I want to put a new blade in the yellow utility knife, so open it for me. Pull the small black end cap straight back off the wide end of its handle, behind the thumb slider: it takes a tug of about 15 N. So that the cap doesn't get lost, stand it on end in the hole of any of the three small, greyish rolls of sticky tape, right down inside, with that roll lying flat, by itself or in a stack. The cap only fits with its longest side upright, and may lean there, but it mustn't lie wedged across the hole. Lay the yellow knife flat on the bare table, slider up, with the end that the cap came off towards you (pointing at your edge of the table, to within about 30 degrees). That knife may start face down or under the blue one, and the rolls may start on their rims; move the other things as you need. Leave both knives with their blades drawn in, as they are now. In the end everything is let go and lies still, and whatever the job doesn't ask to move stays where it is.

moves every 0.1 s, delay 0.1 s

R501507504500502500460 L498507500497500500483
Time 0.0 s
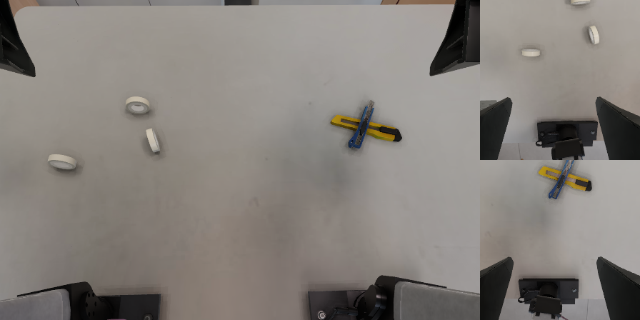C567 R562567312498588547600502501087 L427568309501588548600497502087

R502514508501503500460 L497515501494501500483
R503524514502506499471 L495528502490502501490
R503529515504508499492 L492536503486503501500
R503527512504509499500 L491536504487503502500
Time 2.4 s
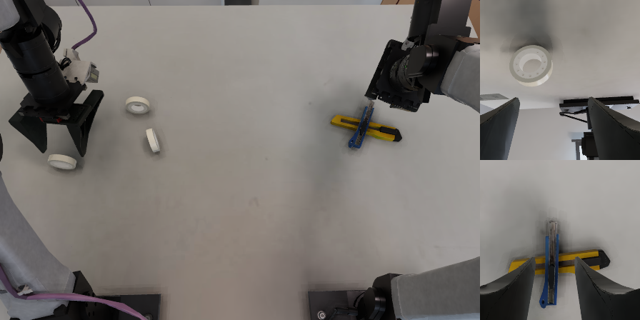C567 R569627342523582553592500460041 L416628311499595468600498491071

R501508506502504498500 L493502508502500501500
R501509505501504499500 L494502508501500501500
R502509505501504499500 L493503508
R501507505501504499500 L493503508
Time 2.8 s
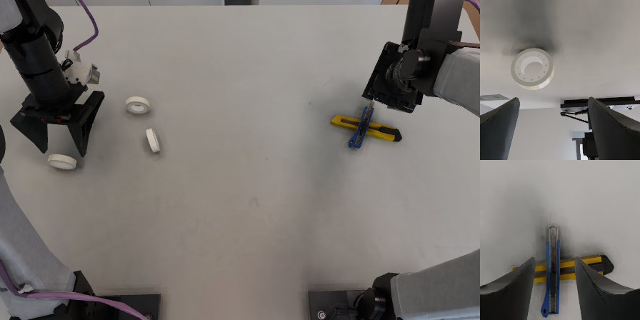C567 R570629343525581553591500458041 L416629311499594467600498490071

R501504504501503499500 L494501508
R501502503 L494500507
R501500503 L494500508
R500500503 L494500507
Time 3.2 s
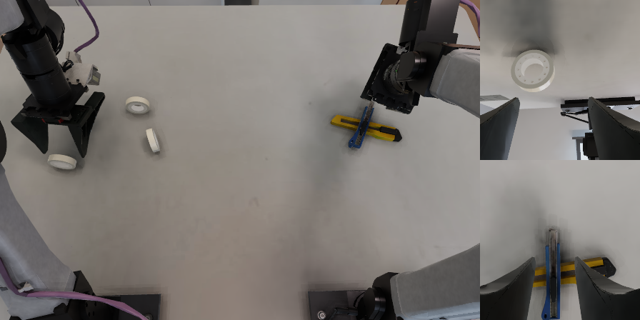C567 R570630344525581553590500457041 L416629311499594466600498490071

R500500503 L494500507
L495500506
L497500504
L499500503
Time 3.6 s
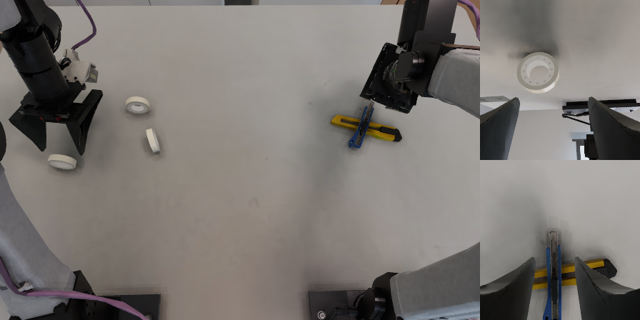C567 R570630344527580553590500456041 L414629312498595468600499490071

hold
hold
hold
hold
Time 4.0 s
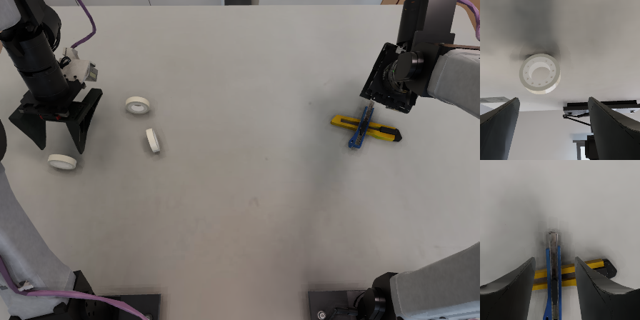C567 R570630344527580553589499455041 L414629313498595468600499490071

R499506500 L494502499499497500500
R499512499 L488504499499494500500
R498520496500500499500 L486513497499493500500
R498526495500500499500 L488520495500493500500
R498523495 L495523493499496500500
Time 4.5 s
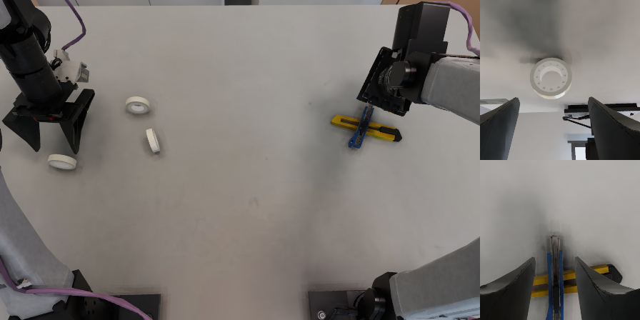C567 R570634345527579555590500456041 L410631314499595469600500495071

R499519495500500499500 L502524487497497499500
R499510496 L505520486495498499500
R500505497 L505515487495499499500
R500502498 L504509489496499499500
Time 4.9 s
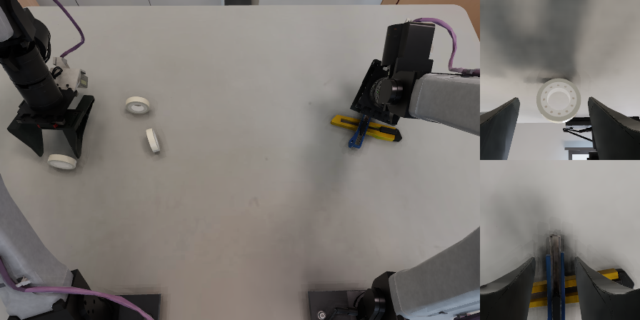C567 R569640344528578556590500456041 L409637314499596471600500497071

L504506490497499499500
L504505490497499499500
L504504490497499499500
L504504490497499499500
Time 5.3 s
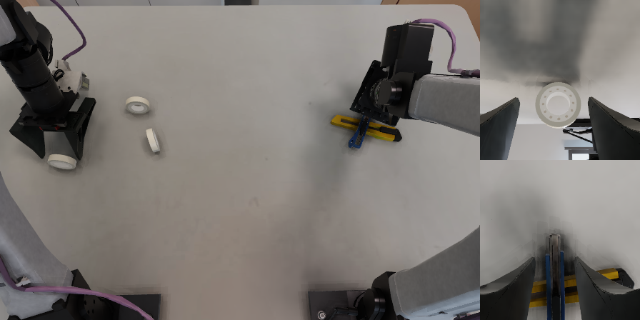C567 R569640344528578556590499456041 L409639313499595470600500497071

L504504491497499499500
L503502493
L502500497
L501500498
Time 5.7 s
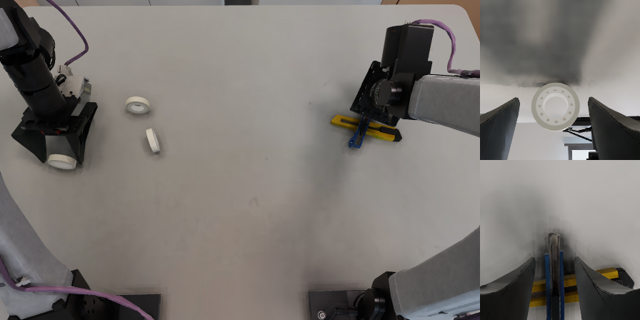C567 R569640344528578556590499456041 L409640311500595468600499497071

hold
R500500500500500500460 L501499499500499500460
R500500500500500500460 L501499500500499500460
R500500500500500500481 L500499500500500500460
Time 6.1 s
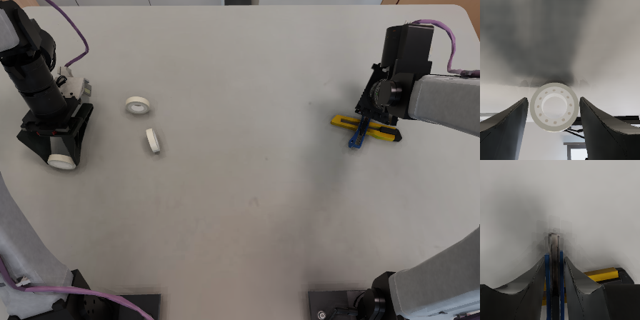C567 R569640344528578556590499456019 L410640311500595467600499498050

R500500500500500500482 L500499501501500500460
R500500500500500500482 L500499501501500500460
L500499500500500500460
R500491502502500500490 L499491503503500501490
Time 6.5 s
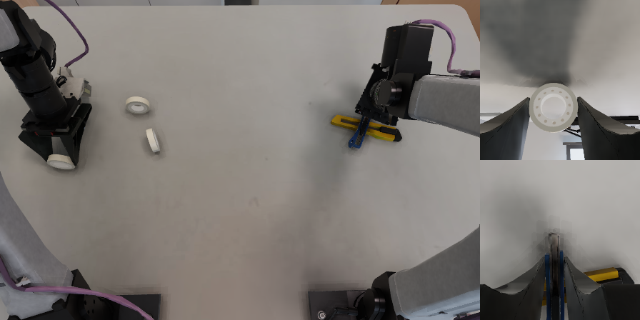C567 R569640344528578556590499456019 L410640311500595467600499498047

R500482504505500500490 L498484505506500502490
R497467509509500500490 L498475508513501502490
R494452513513500499490 L498466510519503501490
R481455518511500499490 L499472508521505498490
R470467521506500500490 L501483505520507495490
R469477522503501500490 L504493500515508493490
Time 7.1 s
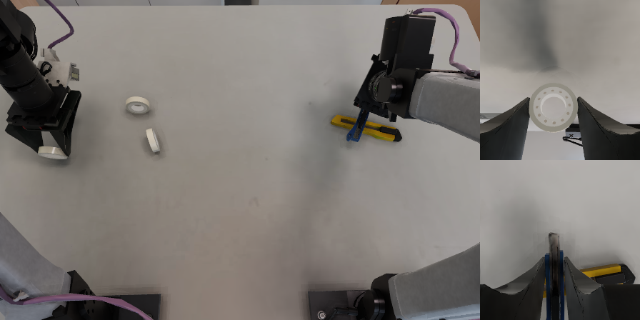C567 R565634345528575560590501457019 L408633313498599485600502497048

R469485525501502501490 L506497499513509492490
R469495523498503500490 L506496501515510492490
R466499523498503501490 L505494502516510492490
R470503522499503501490 L506493502519511491490
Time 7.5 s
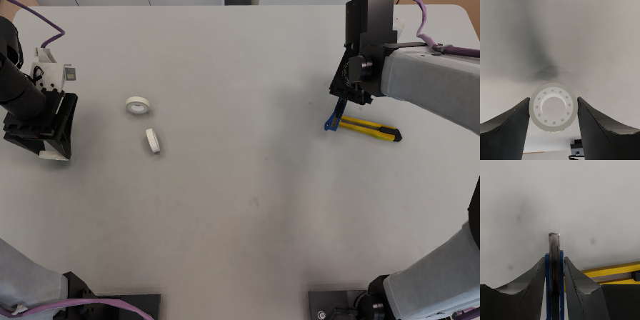C567 R553633350527578557591499458019 L409634312504600499600496491048

R476505521500504501490 L507494503521513490490
R487509515501504500490 L508495502522514490490
R495510511502503500490 L509495503523515489490
R500507510504503500490 L511495504524516489490
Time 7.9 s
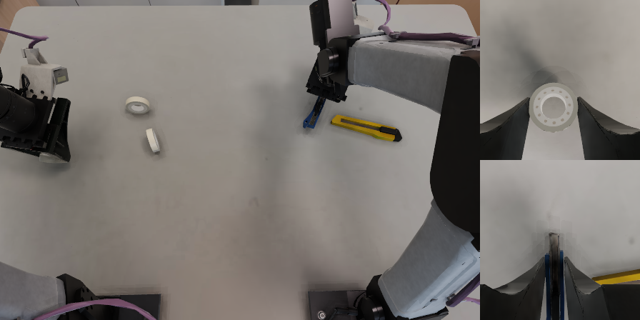C567 R545639354528580553590497457019 L409634312512597519598491482047

R502508507503502500490 L511494504525516489490
R502508502 L512494505525516489490
R502509498 L512493505525516489490
R502505499 L512493506526516489490
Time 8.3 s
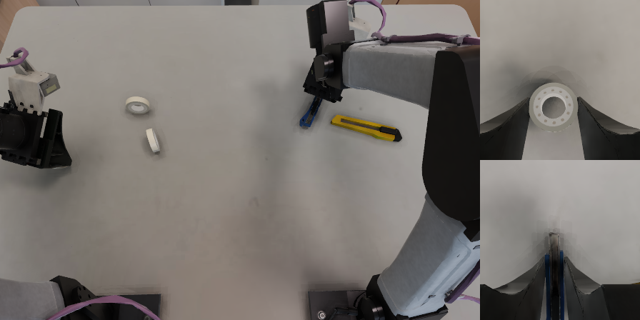C567 R544641356528578556590499456019 L409636311524589538594487470047

R502502500 L513492506527517489490
R502501501500501500522 L513491506528517489490
R502500500500500500522 L513490507528517490490
R502500500500500500518 L512489508529516490490
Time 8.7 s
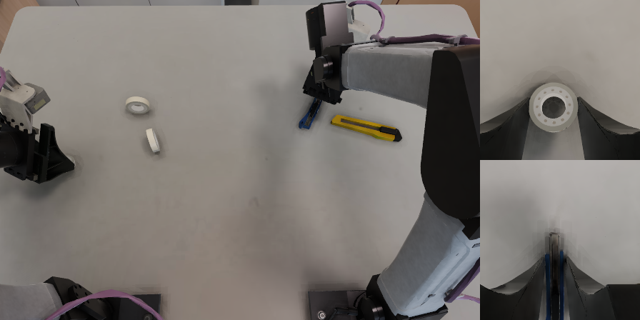C567 R544642356528578555590499456030 L411637310538576553589485457047

L512490508530516490490
R501493502502500500500 L512492507529516489490
R501486503503500500500 L512495505529516489490
R500473505507499501500 L512494505528515490490
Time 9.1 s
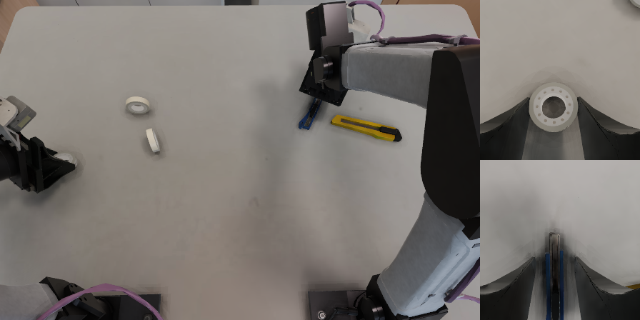C567 R545642356528578556590499456040 L412637310552557563582488444047

R500460507510499502500 L510492507529513492490
R502458505510492502514 L505493510525510496490
R503460503509486502514 L499496513522507499490
R505472496505479501508 L495498514517504502490
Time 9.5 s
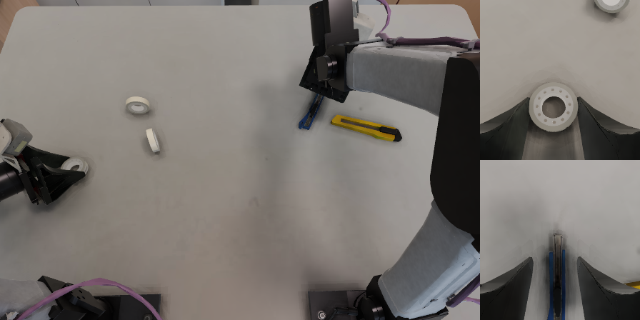C567 R544636357526575561591503458050 L416639308565539565574489433047

R508481492502474500500 L494502512512502502490
R507484491502471499500 L495500510509501501490
R503483491502468499500 L496499508506500500490
R501482492503467499500 L497499507505500500490
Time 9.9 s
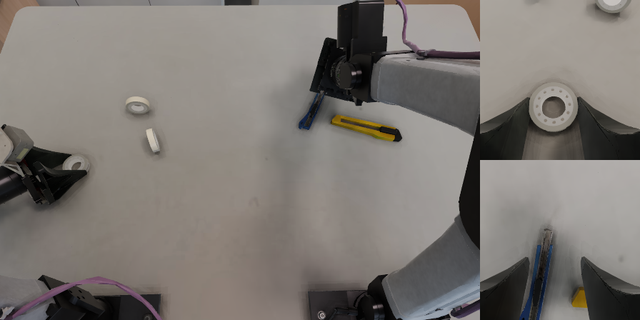C567 R548635354513575565597503477054 L416640310566534567572496431047

R501481493503467500500 L497499505503500500490
R501481493504466500500 L499499504503500499524
R501481492504466500500 L499499504502500499524
R500482489504466500500 L499498504502500499521
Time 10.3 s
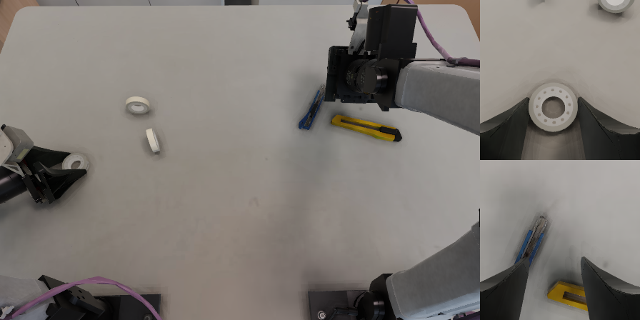C567 R551634351496576565600503503054 L415640311566533568572497431059

R499482490505466500500 L498499503
R500481490505465501500 L495490505504501504500
R500480491506465501500 L492480507507501507500
R500476495508465501500 L490469509510500512500
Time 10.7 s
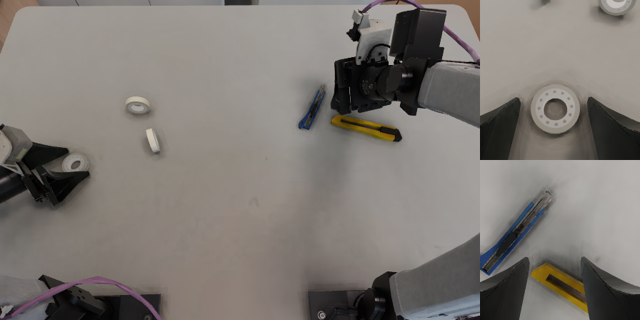C567 R553636345477579557595505531054 L415640311566532568572499431070

R500472501511466501500 L489459509512500514500
R499472508512474501500 L493466507510500511500
R500476507511474502500 L496479503506500507500
R501479503509472502500 L499487502503500504500
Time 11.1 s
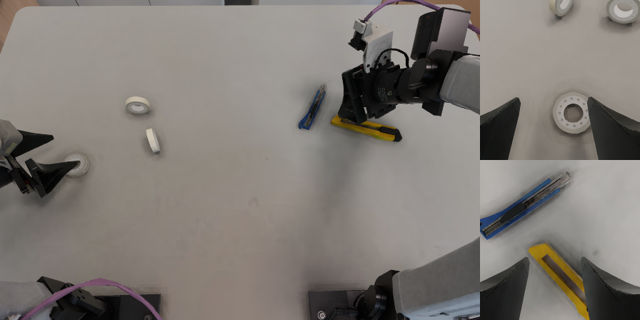C567 R554634342463579549584506554054 L412632314563532571571513431070

R504482502509470502500 L499488501503500503500
R505484502509468502500 L499489501503500503500
R504484502510467502500 L500490501502500502500
R505483504512467502500 L500490501502500502500
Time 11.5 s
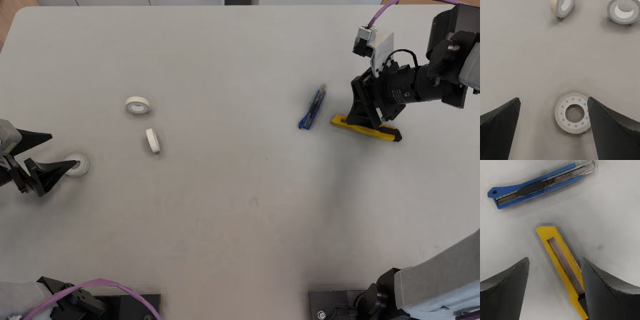C567 R556633337450579535568510573054 L412631314562532571571514431070

R505485506513469502500 L499490501502500502500
R506487507513472502500 L500492501
R505489508513477503500 L500495501
R503492509512482503500 L500497500
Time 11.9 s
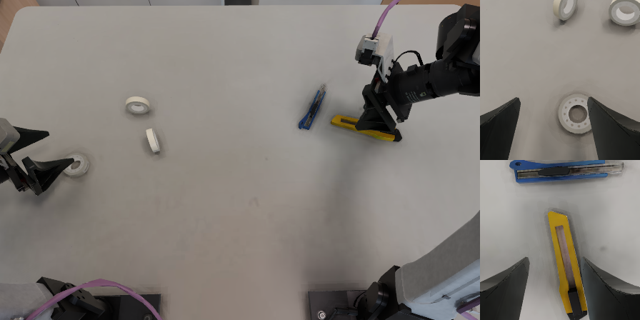C567 R558632334442579521545510589054 L412629314561533572571517432070

R502494510511486503500
R501494509509489503500
R501494508508493504500
R501493509507496504500
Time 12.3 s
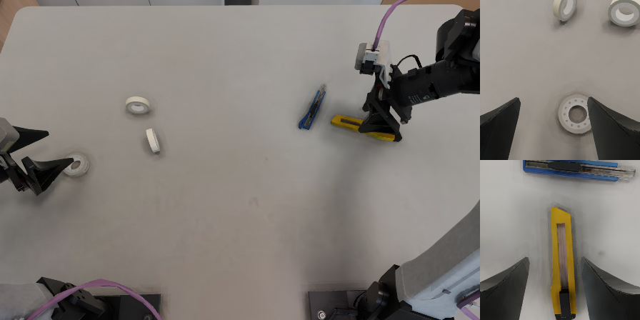C567 R558634334440578516532506594054 L412629314562533572571517432070

R500492509506498504500
R499491508505499504500
R498490508505499505500
R498490508505499505500
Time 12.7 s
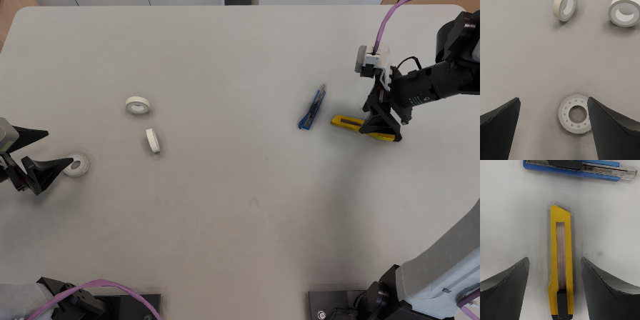C567 R559634334439578516531505595054 L412629314562533572571517432070

R499490508505499505500
R499491507504500504500
R499494504502500503500
R498497502
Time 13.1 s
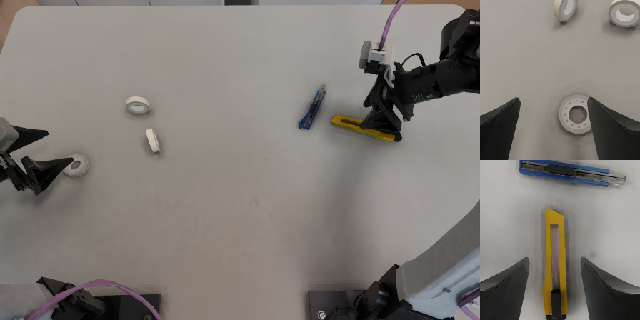C567 R559633336437575518530502595054 L412629314562532572571517432070

hold
hold
hold
hold
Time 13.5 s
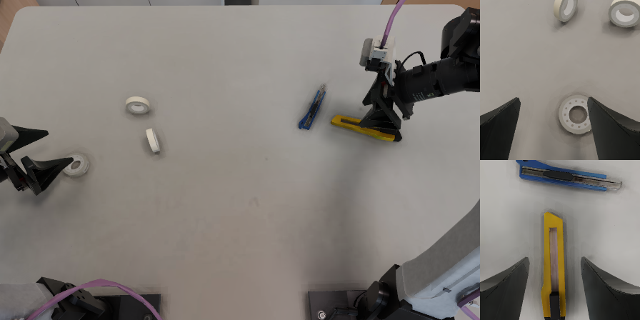C567 R558632336436574519530502595054 L412629314562532572571517432070

R501506499
R501511499
R501519498500499499500
R500525496
R499526491
R498524490497499500500
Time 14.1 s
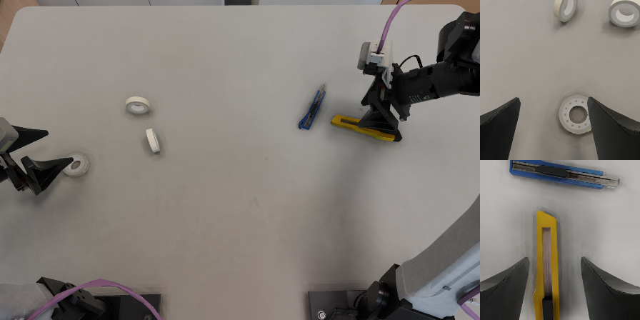C567 R559636338436574520529500596054 L412629314562532572571517432070

R499516491
R499511492
R499509493
R499508493
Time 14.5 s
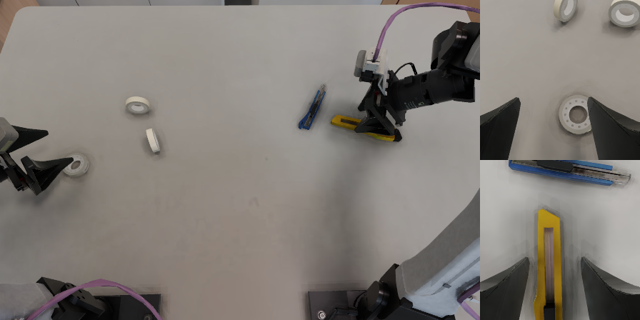C567 R559639337436574519529500596054 L412629314562532572571517432070

R499508492
R499506494
R500504497499500500460
R501502499499500499460
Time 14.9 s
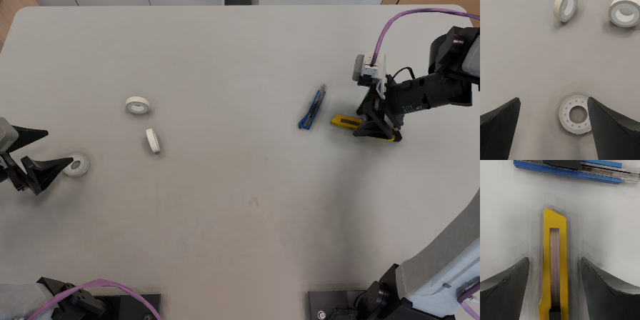C567 R558641336435574518529502596045 L412629314562532572571517432070

R501502499499500499464
R501501499499500499475
R501501499499500499475
R501501499499500499475
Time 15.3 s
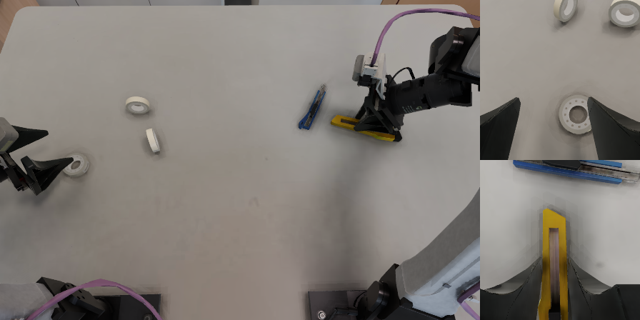C567 R558641336435574518529502596026 L412629314562532572571517432070

R502494501502500499490 L503500501499499499479
R502486503504500498490 L506499502499498498479
R500472507508501497490 L519496505495493493487
R498458510511502496490 L534497504490489486500
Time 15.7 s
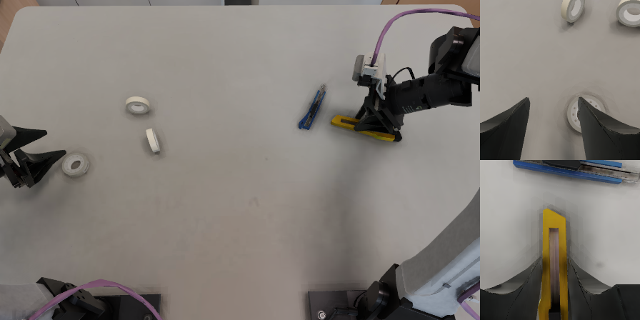C567 R558641336436574518529502596026 L410627316559532575571524434050

R497456511512502497490 L538501497485489480500
R483459514507505501490 L539506494480486474500
R468468513500507506490 L536510497479484474500
R461473512497507508490 L536510497479485476500
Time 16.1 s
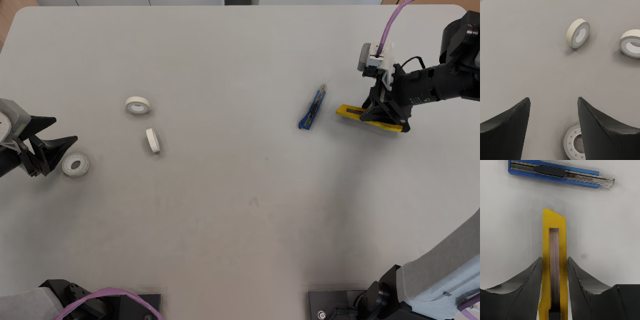C567 R558633338438575524531495595026 L418621320554527579577521440049

R456471514496509510490 L533510498478483476500
R454469517495511512490 L530510500480482478500
R451467517494512514490 L528509502482481480500
R449466518493512515490 L527510502482480481500
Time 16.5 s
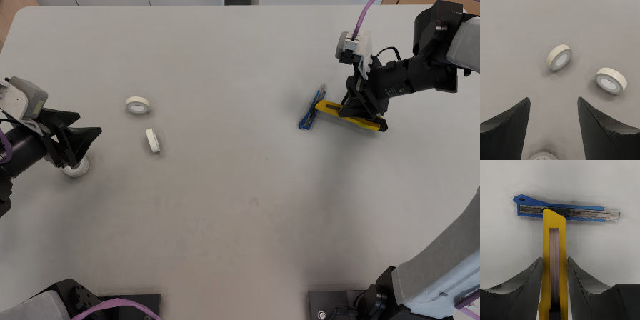C567 R546632340436573522538505592026 L430619322551527582585502447049

R448466518493512515490 L525510504483479482500
R448468517492512515490 L522509505484479483500
R447470515490512516490 L520508506485478484500
R447472514489512517490 L520507506486478485500
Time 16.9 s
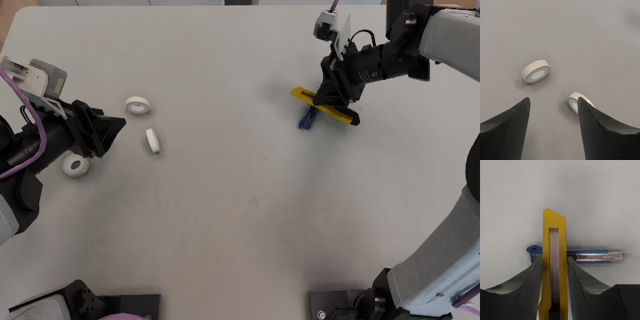C567 R533628345432569524547516587026 L441617324545530584589483458049

R447474514489511517490 L518506507487478486500
R447477512487511517490 L517506507487478487500
R446477511486511517490 L516505508488477487500
R447476511486510516490 L515501511489477488500
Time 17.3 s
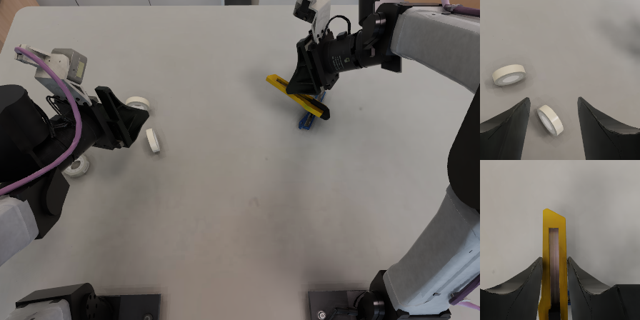C567 R519626349427563527554530579026 L451616326538534586590467473049

R446475510486510516490 L514495514491477488500
R446475511487510516490 L514491517493477489500
R447475510487510516490 L514491517493477489500
R447475509486510516490 L515494516492477489500
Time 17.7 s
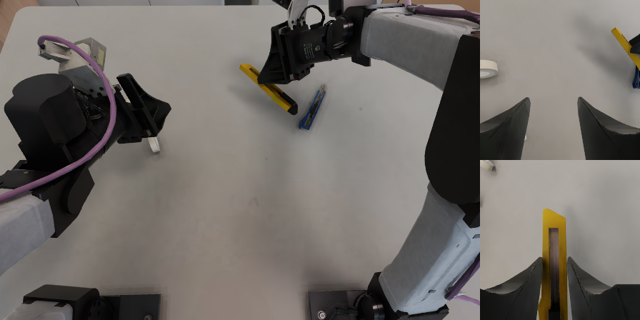C567 R505623353422556528557544569026 L460614328531538587589455488049

R447476509485510516490 L515497516491477489500
R449476509485510515490 L515498516492477489500
R452477509486510514490 L513498516493478489500
R457478509488509512490 L511498514494480491500
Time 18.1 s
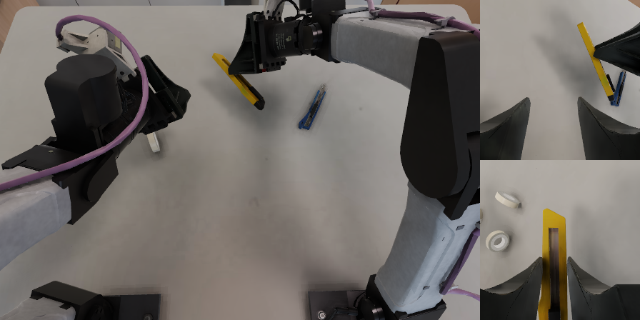C567 R491621356418549530556559557026 L469611331523543587584445505049

R463479509490508511490 L508500512494482492500
R468480509492507509490 L507500511496484494500
R472481508493506508490 L505501510497486495500
R477481507496504506490 L502503508497488497500
